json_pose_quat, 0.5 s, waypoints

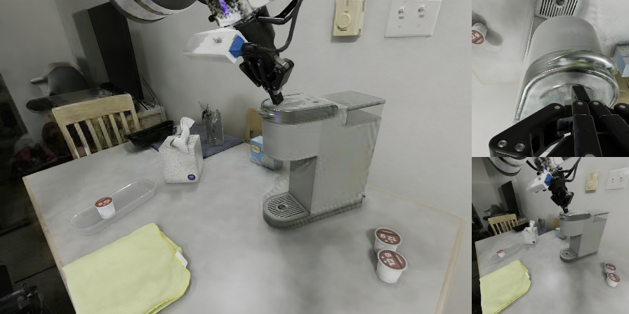R 688 -155 321, 44 -11 -89, 24 97 -1, 0. Camera 269 -427 446, 64 61 -46, 66 -75 -6
{"arm": {"position": [0.688, -0.155, 0.321], "rotation": [0.232, 0.115, 0.965, -0.031], "gripper": 0.000}}

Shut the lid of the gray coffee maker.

{"arm": {"position": [0.684, -0.151, 0.317], "rotation": [0.238, 0.108, 0.965, -0.026]}}
